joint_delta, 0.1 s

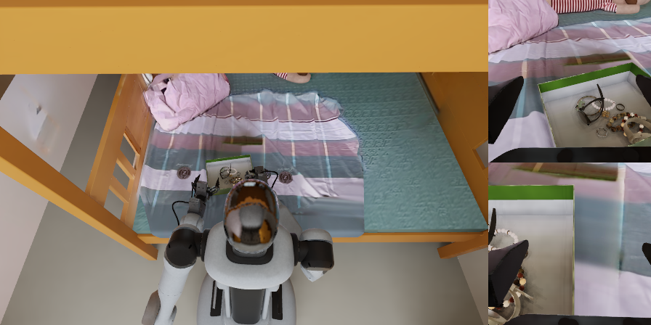R joints -59 78 -5 103 27 -37 31, 532 -20 113, 81 17 -56, 19 -98 -2, 98. L joints 99 -72 -31 -129 -13 12 -2, 423 220 222, 96 -13 -25, -14 -99 0, 98. Camera -198 4 1446, 50 3 -86, 5 -100 0

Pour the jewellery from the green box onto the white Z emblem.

R514506482495503493518500
